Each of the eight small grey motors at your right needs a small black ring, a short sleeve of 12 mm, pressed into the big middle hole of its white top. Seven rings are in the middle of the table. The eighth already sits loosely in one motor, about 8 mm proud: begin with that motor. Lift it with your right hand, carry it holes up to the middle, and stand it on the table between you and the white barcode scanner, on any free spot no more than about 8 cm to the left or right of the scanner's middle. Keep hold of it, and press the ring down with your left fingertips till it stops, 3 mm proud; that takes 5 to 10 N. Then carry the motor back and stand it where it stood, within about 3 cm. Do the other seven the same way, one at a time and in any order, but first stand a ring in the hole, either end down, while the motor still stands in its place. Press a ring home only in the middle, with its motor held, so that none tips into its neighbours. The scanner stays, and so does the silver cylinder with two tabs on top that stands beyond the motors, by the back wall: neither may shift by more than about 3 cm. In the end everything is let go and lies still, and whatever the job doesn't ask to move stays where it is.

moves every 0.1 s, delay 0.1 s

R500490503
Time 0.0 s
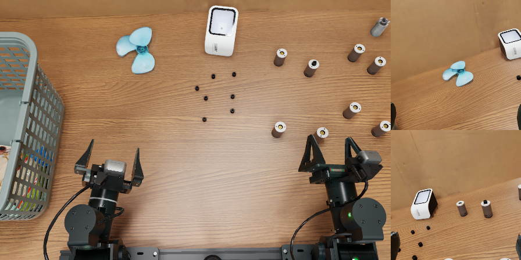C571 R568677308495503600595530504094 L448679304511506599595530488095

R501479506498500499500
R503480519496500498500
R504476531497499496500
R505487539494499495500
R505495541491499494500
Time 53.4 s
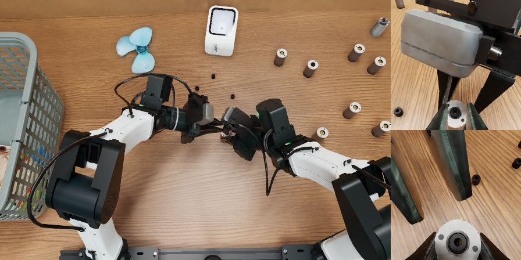C571 R513713323434566536548499588030 L507702323593537496498492400013

R536489505498522499490 L464489501508493499500
R544502503496526498490 L465491495506489499500
R544508501495528497490 L464500488501486499500
R543510502495529497490 L470507486496486500500
R543508504496530498490 L476510486493487500500
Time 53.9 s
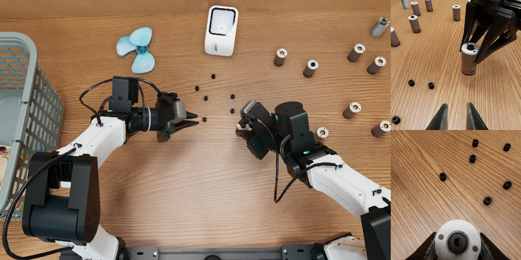C571 R525706325444565552568499573030 L491696325592536514513504401013

R545508506497530498490 L481510487493489501500
R546509505497530498490 L482512488492489501500
R545511504497529498490 L483512490493490501500
R543512503497527498490 L483513491493490501500
R537513502497523498490 L483513490494491502500
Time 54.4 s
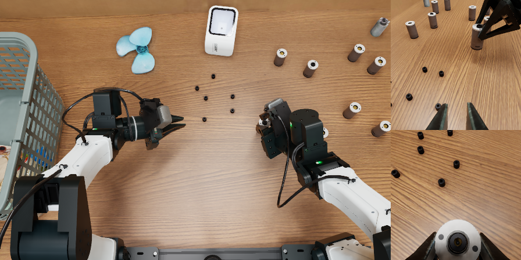C571 R539706327463565566588501548030 L484695323590534526527503404013

R532514501497519498490 L483513490494491502500
R525517500497516498490 L483513491495492502500
R522520499497514498490 L484513491495492501500
R517525498497510498490 L489514491495494501500
R514529495495508497490 L494514491495497501500
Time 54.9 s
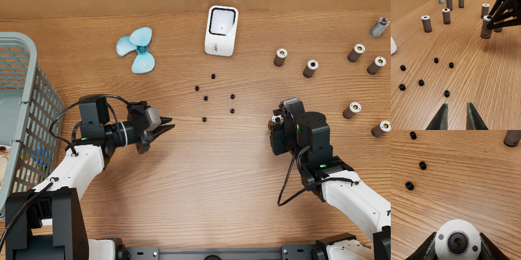C571 R546707329475563573595502531030 L477694323587535535537502407013

R511530493494506496490 L498514492495498501500
R510524493494505496490 L499514492495498501500
R509522494495504497490 L499514492495499501500
R508522494496504497490 L499514491495499501500
R508525494495504497490 L499511493496499501500
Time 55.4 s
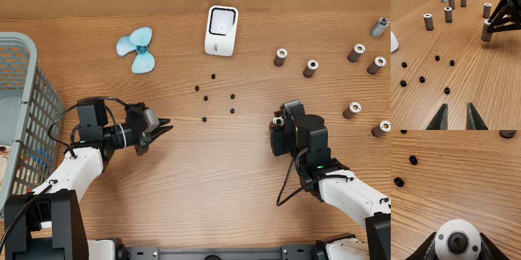C571 R547711329477563574596502529030 L477695322587535536538501407013

R508526493494504497490 L499509495497499501500
R508522493495504497490 L499505498
R508518493495503497490 L500503499
R508516493495503497490
R508515494495503497490
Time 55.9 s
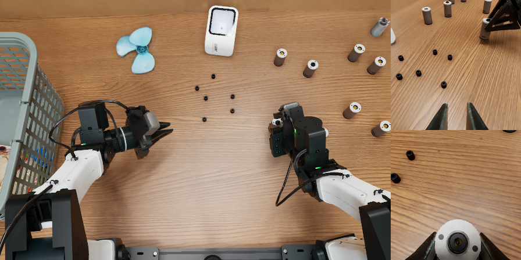C571 R548714329477564574596502528030 L476698321586537536539499408013

R508516494495503497490
R507515494495503497490
R507513494496503497490
R506508496498503497490
R504505497
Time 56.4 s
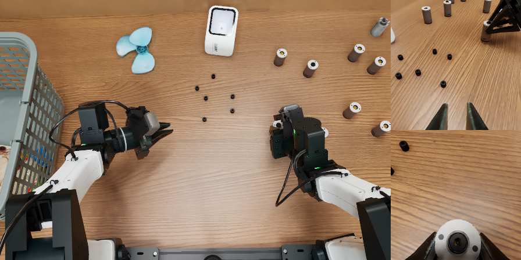C571 R549716328479566572596501527030 L476698320586537536539499408013

R502503499
hold
hold
hold
hold
R499500500500500500525
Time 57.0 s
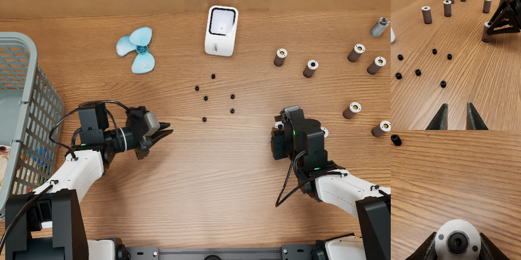C571 R550718328482567572597500525030 L476698320586537536539499408013

R499500500500500500525
R500500500500500500515
hold
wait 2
R499486499
R499472499
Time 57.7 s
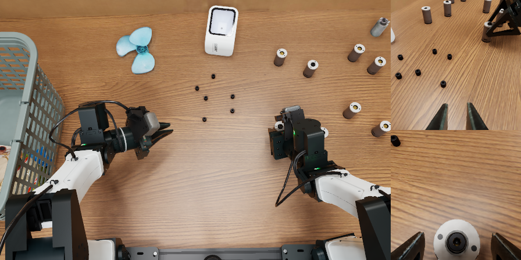C571 R550718327483568571597499524053 L476698320586537536539499408013

R497453505503499501500
R493438517508498503500
R484446527509497503474
R476460531507496502474
R469477532504494502488
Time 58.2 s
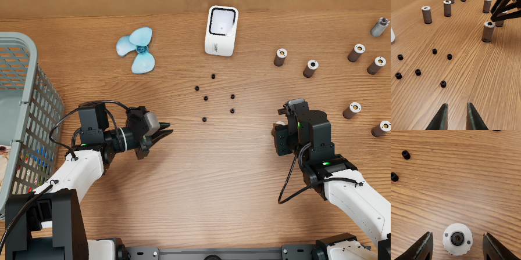C571 R550707327483570570597499524040 L476698320586537536539499408013

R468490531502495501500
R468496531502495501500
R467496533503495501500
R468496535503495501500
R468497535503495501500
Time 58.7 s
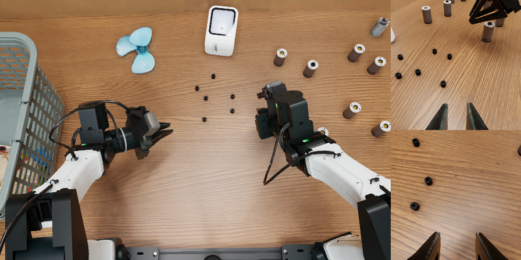C571 R537707339476569568595500533028 L476698320586537536539499408013

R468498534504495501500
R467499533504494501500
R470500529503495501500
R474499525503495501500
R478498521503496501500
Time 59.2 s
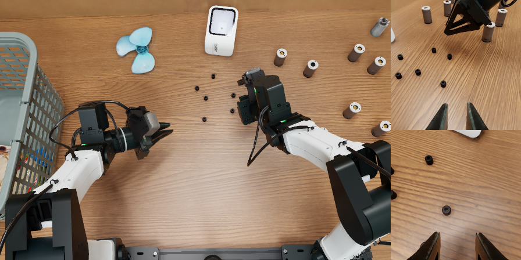C571 R527712350473569567593500538028 L476698320586537536539499408013

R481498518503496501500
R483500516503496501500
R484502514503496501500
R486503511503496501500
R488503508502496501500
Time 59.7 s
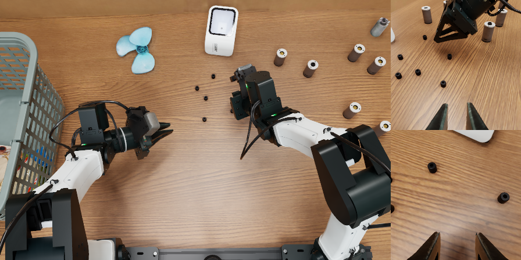C571 R523716354471569567592500539028 L476698320586537536539499408013

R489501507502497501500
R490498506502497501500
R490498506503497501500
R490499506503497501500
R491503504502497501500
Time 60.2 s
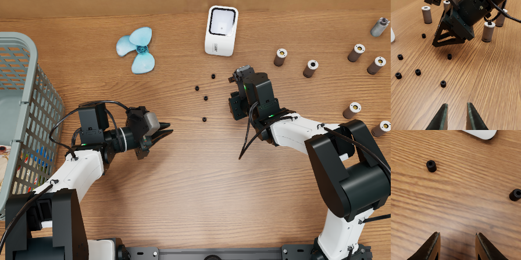C571 R522718356471568568592500539028 L476698320586537536539499408013

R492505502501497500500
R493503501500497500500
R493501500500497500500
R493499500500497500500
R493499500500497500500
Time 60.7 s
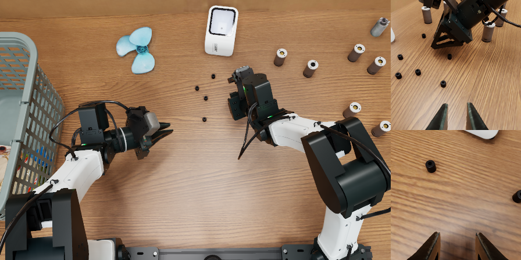C571 R522720356471567568592500539028 L476698320586537536539499408013

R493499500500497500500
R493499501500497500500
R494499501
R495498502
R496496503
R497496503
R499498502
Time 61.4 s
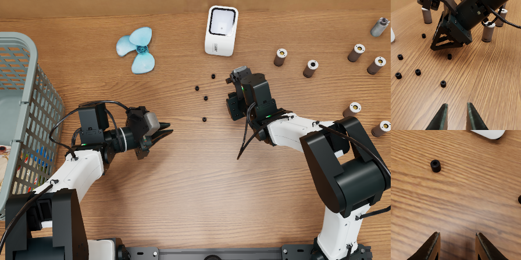C571 R520720356470567567591500541028 L476698320586537536539499408013

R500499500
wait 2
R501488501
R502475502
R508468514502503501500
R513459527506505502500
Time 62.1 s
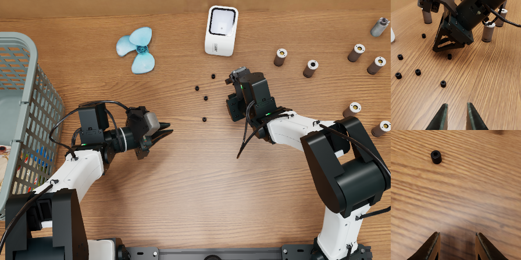C571 R521721355471572563591500542028 L476698320586537536539499408013

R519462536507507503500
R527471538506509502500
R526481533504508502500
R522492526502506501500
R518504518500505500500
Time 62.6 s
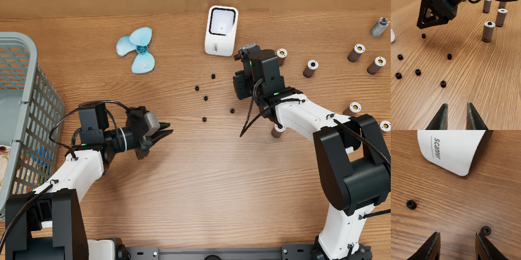C571 R526710368474566570594500535028 L476698320586537536539499408013

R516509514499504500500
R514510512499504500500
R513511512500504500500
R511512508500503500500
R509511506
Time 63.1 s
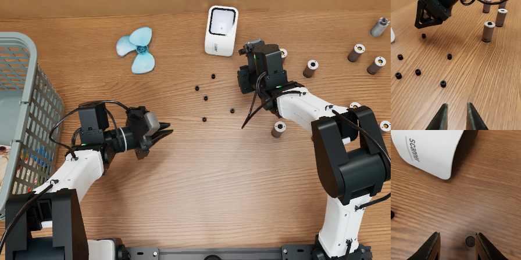C571 R529714372477568570595500532028 L476698320586537536539499408013

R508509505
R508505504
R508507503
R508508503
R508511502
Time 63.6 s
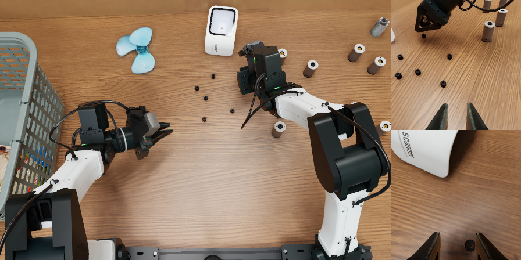C571 R529716373477567570595500532028 L476698320586537536539499408013

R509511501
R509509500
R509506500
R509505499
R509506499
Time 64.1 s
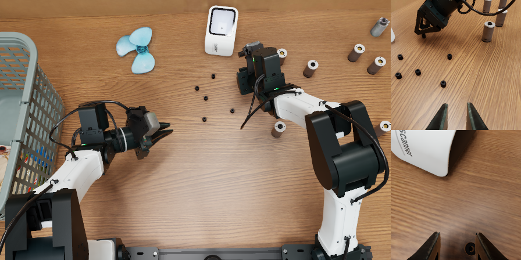C571 R529718374476567571595500532028 L476698320586537536539499408013

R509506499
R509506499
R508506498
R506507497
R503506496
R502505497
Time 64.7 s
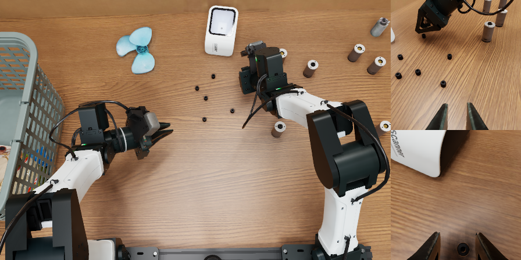C571 R531718374477566571595500530028 L476698320586537536539499408013

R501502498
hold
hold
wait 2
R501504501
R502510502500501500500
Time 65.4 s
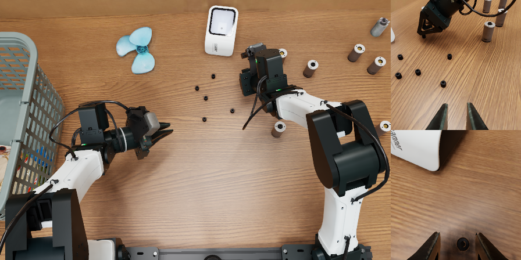C571 R531719374478567571595500530028 L476698320586537536539499408013

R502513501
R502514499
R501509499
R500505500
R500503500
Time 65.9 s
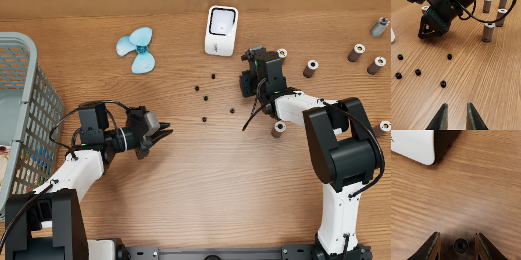C571 R531723374478567571595500530028 L476698320586537536539499408013

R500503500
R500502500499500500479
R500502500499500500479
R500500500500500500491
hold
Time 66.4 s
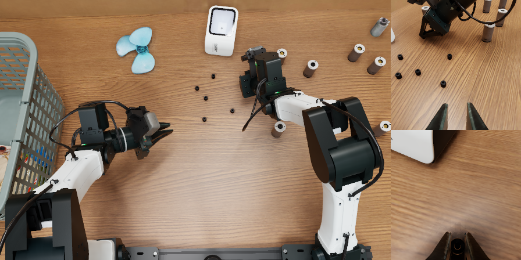C571 R532724374478567571595500530011 L476698320586537536539499408013

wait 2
R500486500
R500471500500501500504
R506458503500503500490
R511445510503505501490
R519437522508507502504
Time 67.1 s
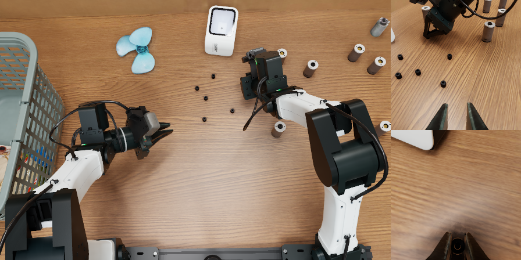C571 R533723370480573565596501529010 L476698320586537536539499408013

R525430529511508502500
R529434531511508502500
R531440529510508501500
R528448526509507501500
R525451523509506501500
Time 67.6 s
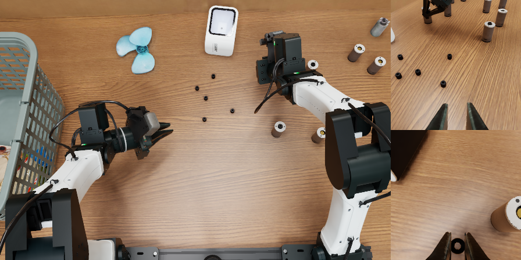C571 R545712377486573567598501519011 L476698320586537536539499408013

R519455521509504500500
R515459518509503500500
R512466517508502500490
R511472515507502500504
R507478514507501500500
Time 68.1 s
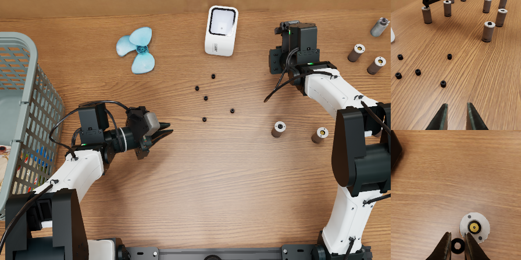C571 R553708382490571570599501513010 L476698320586537536539499408013

R503485511506500500500
R500489510505500500490
R499491507504500500490
R499495506503500500504
R499498506503500500500
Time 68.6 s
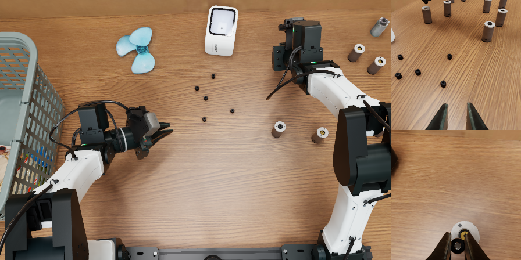C571 R554706383491569572599501512010 L476698320586537536539499408013

R499502505
R500504503502499499490
R500502502
R500500500500499499504
hold
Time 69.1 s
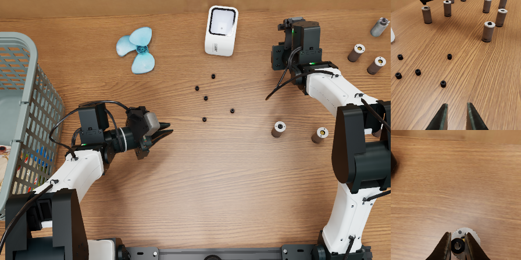C571 R554707385491567574599501512011 L476698320586537536539499408013

R500499500500500499490
R502502501
R504503502501501499504
R505504502
R505504502501501499490
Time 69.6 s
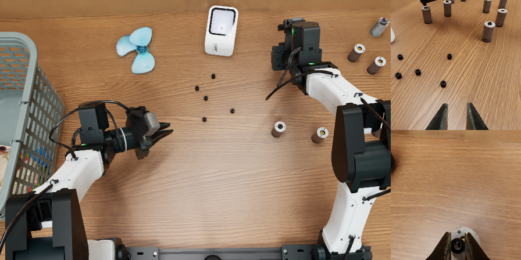C571 R554708385491567574599501512011 L476698320586537536539499408013

R505505501
R503505500500500499504
R502503500
R501501500500500499490
hold
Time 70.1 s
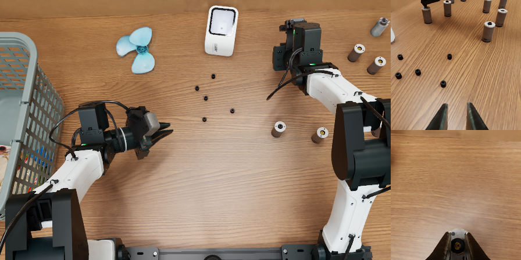C571 R555709386491567574599501511011 L476698320586537536539499408013

R501500500500500499504
R501502500
R501504501500500499490
R501505501
R501504501500500499504
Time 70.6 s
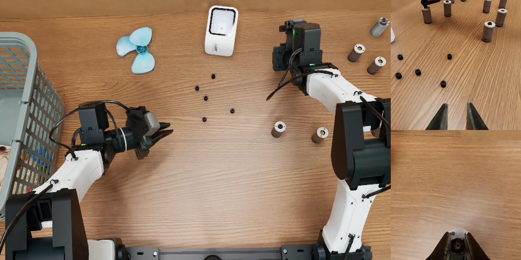C571 R555710386491567573599501511011 L476698320586537536539499408013

R501502500
R501500500500500500490
R501500500500500500537
R501500500500500500538
R500500500500500500524
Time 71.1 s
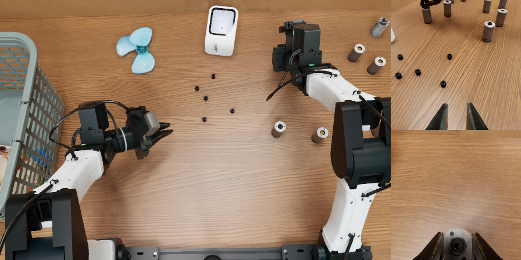C571 R556711386492567573599501511035 L476698320586537536539499408013

hold
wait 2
R500504499
R500509498
R500509498
R500511498
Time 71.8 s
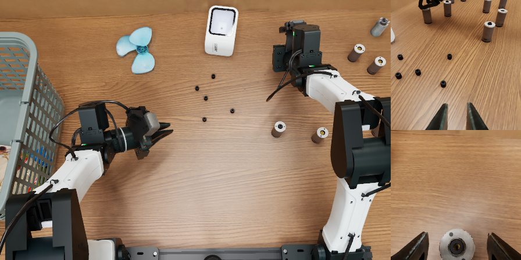C571 R556712386492567574599501511047 L476698320586537536539499408013

R500509499
R500508499
R500509499
R500510499
R500510499
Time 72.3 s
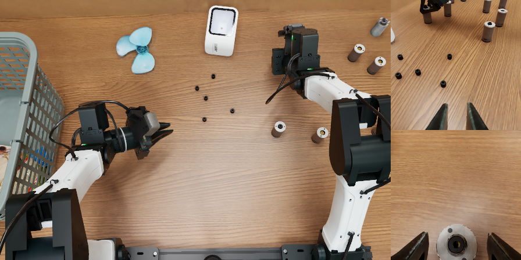C571 R556715386492567574599501511047 L476698320586537536539499408013

R500507498
R500504499
hold
hold
hold
R500500500500500500470
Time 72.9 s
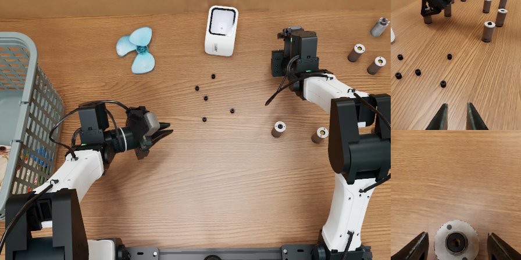C571 R556717385492568573599501511047 L476698320586537536539499408013

R500500500500500500470
R500501500500500500486
R500501500500500500489
R500501500500500500489
R500500500500500500489
R500487499
R500473499
R495463493500496500490
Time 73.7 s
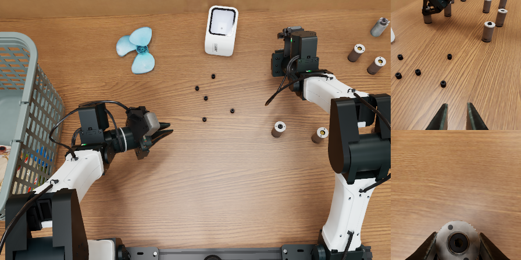C571 R556717385492567573599501511030 L476698320586537536539499408013

R490452489502493500490
R482450483505489500490
R475448478508486501490
R471454473508484501490
R465461470507482502490
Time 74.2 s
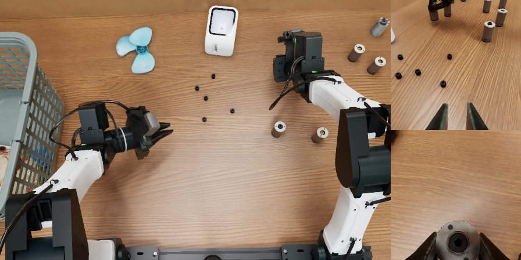C571 R554712376488572568598500518030 L476698320586537536539499408013

R462466469506480502490
R462468469506480502490
R463468469507479502490
R463469469507479502490
R463470468507478503490
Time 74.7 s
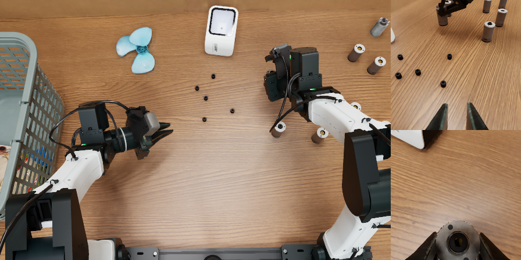C571 R544709362473573563592501539030 L476698320586537536539499408013

R463471468507478503490
R463473467507478503490
R463475466507478503490
R463477465507478503490 L511502502499505500493
R463478465506478503490 L522503503499510500493
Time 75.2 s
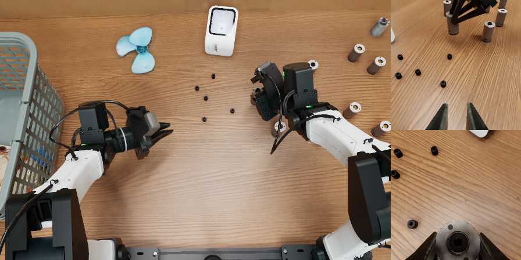C571 R534708348458572555580501560030 L476698320586537536539498408010

R464479465506479503490 L532503506500516500500
R465481464506479504490 L536499509503520500500
R466484463505480504490 L537499510505522500500
R466487463505481504490 L537499509506522499500
R468488468505483504490 L531498508508519499500
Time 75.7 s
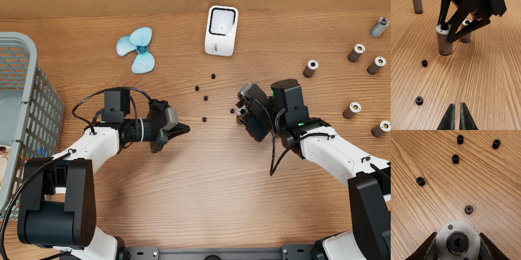C571 R523709334445571544564501577030 L489702321591539513518490402002

R471490472505485504490 L525498507508515498500
R477491480505488504490 L520498506508511498500
R481493485505490504490 L518499505506510498500
R486495491504492504490 L517500504504507499500
R488499494503493504490 L517501505504505499500
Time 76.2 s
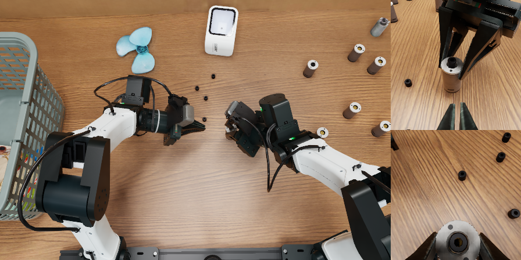C571 R516712325439570537552500585030 L497704323593538498501493400002

R490504495502494503490 L516502504503503499500
R491507494501495502490 L514503504
R492505494500496502490 L511504503
R492499496501496503490 L508504501
R492498496501496503490 L507505500
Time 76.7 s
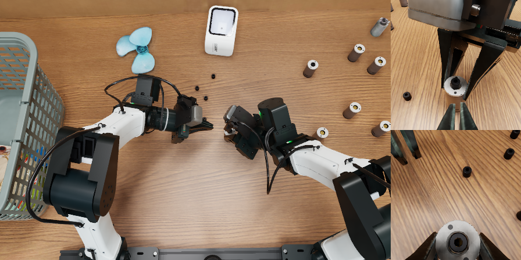C571 R516716325438569537550499586030 L502705324593536497497499400002

R492499496501496503490 L507507499
R492502496501497503490 L508508498
R492502496500497502490 L508510497497500501500
R494501495499497502490 L505510496496499502500
R494501494499497501490 L503510496496499502500
